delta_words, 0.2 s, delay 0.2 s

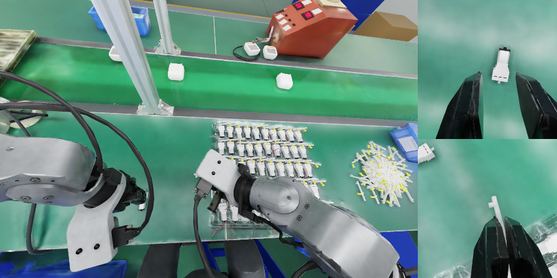R 13 309 51, -59 74 31, 47 1 88, 5. L -140 314 1, 9 98 -17, -97 5 -22, 29. Camera 377, 6 89 45, 100 -7 0

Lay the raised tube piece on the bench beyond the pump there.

R left 1 up 1 away 1 tipaway 0 close 5 L right 38 up 24 away 39 tipnear 20 ccw 29 tipright 16 open 1
